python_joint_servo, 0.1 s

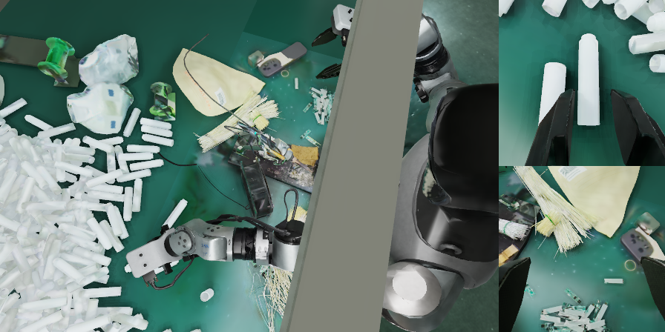R joints -8 -47 -47 -39 7 80 76, 239 -277 177, 72 31 -62, 38 -92 -2, 82. L joints -72 3 54 49 4 28 32, 440 246 27, 58 43 -69, 72 -67 18, 28. Camera 224 182 705, 12 -30 -95, -93 -37 0
right.servo_j([-0.137, -0.822, -0.823, -0.674, 0.117, 1.399, 1.328])
right.gripper.move(0.082)
left.servo_j([-1.248, 0.058, 0.937, 0.852, 0.066, 0.497, 0.557])
left.gripper.move(0.028)

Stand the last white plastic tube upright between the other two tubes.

left.servo_j([-1.269, 0.102, 0.957, 1.017, 0.056, 0.381, 0.552])
